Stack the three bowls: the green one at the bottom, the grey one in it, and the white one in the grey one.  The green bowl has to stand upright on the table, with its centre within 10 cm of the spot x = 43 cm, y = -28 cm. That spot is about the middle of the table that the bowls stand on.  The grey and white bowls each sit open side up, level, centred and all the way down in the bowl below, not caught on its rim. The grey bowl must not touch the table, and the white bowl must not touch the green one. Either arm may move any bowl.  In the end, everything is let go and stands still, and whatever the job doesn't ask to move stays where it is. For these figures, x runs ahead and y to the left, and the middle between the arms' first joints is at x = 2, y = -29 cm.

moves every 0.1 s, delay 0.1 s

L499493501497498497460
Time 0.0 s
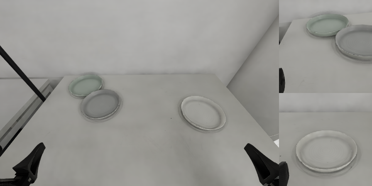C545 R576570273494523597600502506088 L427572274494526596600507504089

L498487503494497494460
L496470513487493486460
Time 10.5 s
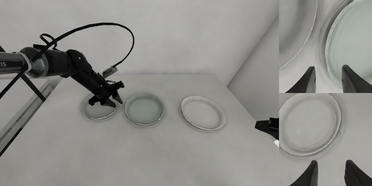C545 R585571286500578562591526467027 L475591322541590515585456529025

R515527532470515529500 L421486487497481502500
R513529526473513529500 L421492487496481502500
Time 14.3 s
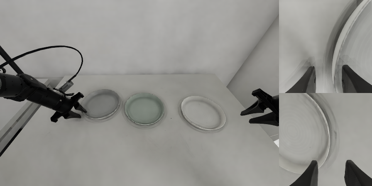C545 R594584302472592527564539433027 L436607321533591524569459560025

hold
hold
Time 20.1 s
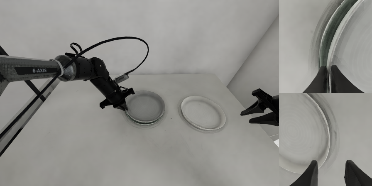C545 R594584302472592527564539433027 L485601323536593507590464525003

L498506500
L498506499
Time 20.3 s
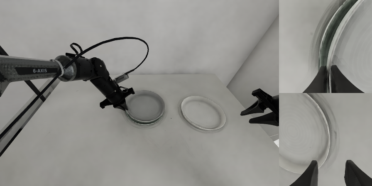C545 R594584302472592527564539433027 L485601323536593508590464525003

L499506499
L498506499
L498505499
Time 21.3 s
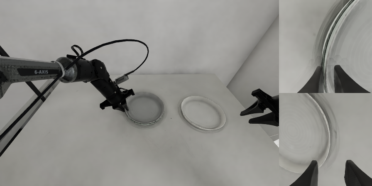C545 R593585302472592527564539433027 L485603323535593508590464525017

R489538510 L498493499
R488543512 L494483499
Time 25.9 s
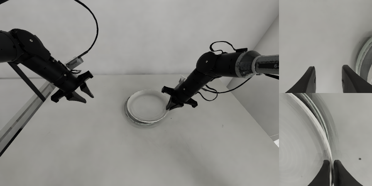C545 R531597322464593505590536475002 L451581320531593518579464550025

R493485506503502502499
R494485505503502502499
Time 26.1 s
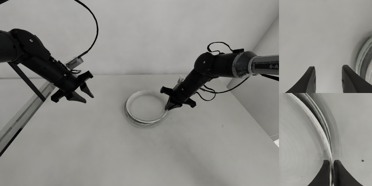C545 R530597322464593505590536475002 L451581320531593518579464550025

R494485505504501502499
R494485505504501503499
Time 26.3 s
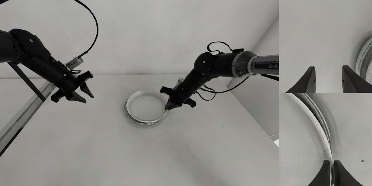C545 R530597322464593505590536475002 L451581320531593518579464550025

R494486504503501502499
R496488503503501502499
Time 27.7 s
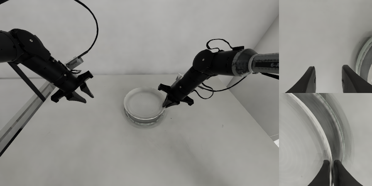C545 R527595324463592508589538476002 L451581320531593518579464550025

R500516501
R501514500
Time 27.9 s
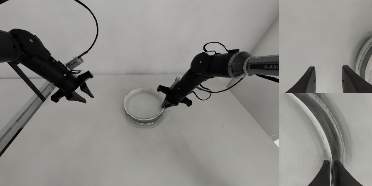C545 R527597324463592509589538475002 L451581320531593518579464550025

R501511499
R501509498
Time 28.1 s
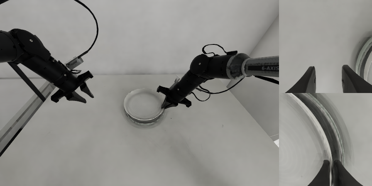C545 R527598325463592509589538475002 L451581320531593518579464550025

R501507498
R501507498
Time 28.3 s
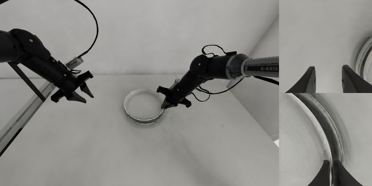C545 R527599325463592509589538475002 L451581320531593518579464550025

R501507498
R501507498
R501506498
R501504499
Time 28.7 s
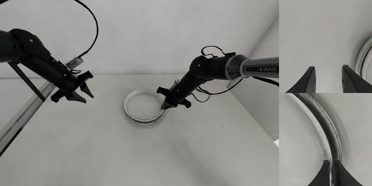C545 R527600324463593508589538475002 L451581320531593518579464550025

hold
hold
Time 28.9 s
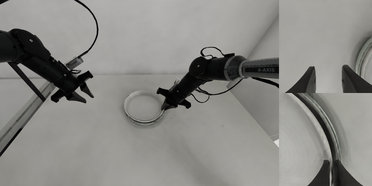C545 R527600324463593508589538475002 L451581320531593518579464550025

R501500500500500500524
R500500500500500500524
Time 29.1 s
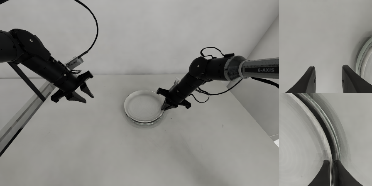C545 R527600324463593508589538475006 L451581320531593518579464550025

R500500500500500500516
hold
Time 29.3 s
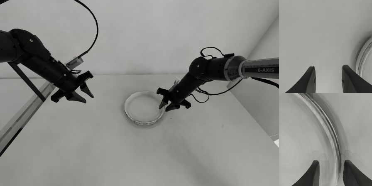C545 R527600324463593508589538475024 L451581320531593518579464550025

hold
hold
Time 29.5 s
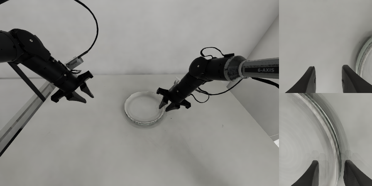C545 R527600324463593508589538475025 L451581320531593518579464550025

hold
R501497499
R502494499
R505486498
R508478497
R516466496500503500500
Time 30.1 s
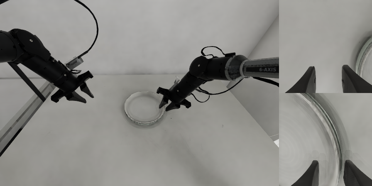C545 R527599324463592508589538475025 L451581320531593518579464550025

R523458495500505499500
R531458493500508499500
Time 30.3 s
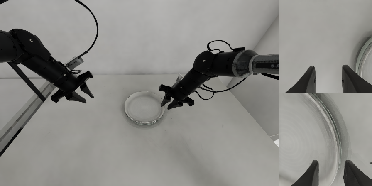C545 R529594323462592509589539475025 L451581320531593518579464550025

R535462491499509499500
R531476492499507499500
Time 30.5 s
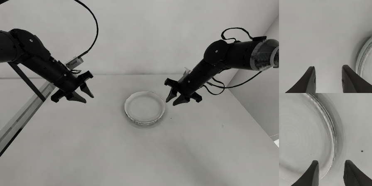C545 R534586323463592511588539472025 L451581320531593518579464550025

R525489491498505499500
R515499493498503499500
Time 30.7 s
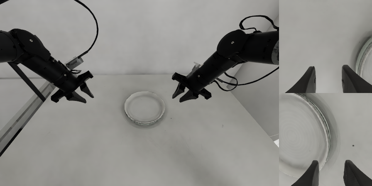C545 R538581322463592513586539468025 L451581320531593518579464550025

R508502495
R504503497
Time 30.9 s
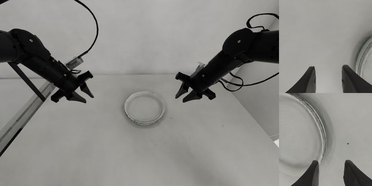C545 R540581321463592513586539467025 L451581320531593518579464550025

R504503498
R503503498
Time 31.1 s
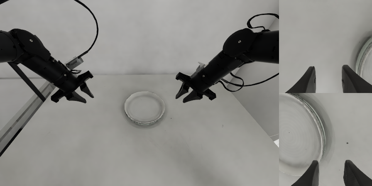C545 R540581321463592513586539467025 L451581320531593518579464550025

R503502498
R503502499
R503502499
R502501499
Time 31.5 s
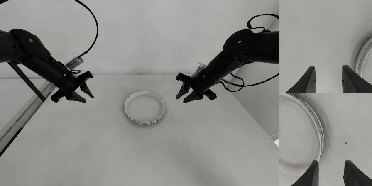C545 R541581321464592513586538466025 L451581320531593518579464550025

hold
hold
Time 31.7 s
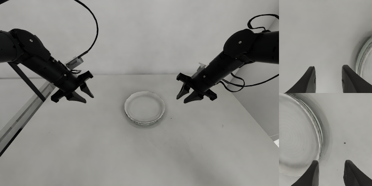C545 R541581320464592512586538466025 L451581320531593518579464550025

hold
hold
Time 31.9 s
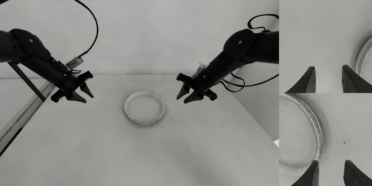C545 R541581320464593512586538466025 L451581320531593518579464550025

hold
hold
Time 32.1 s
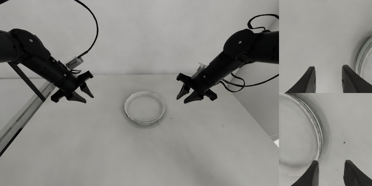C545 R541581320464593512586538466025 L451581320531593518579464550025

hold
hold
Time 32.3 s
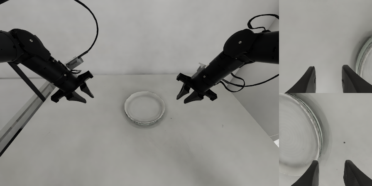C545 R541581320464593512586538466025 L451581320531593518579464550025

hold
hold
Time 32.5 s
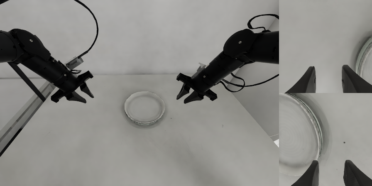C545 R541581320464593512586538466025 L451581320531593518579464550025

hold
hold
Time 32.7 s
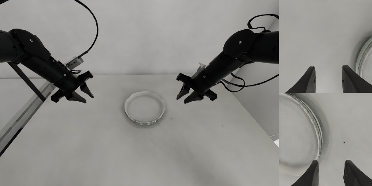C545 R541581320464593512586538466025 L451581320531593518579464550025

hold
hold
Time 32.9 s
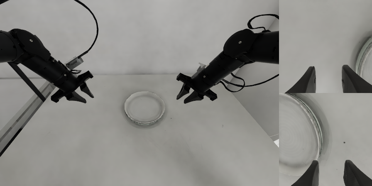C545 R541581320464593512586538466025 L451581320531593518579464550025

done
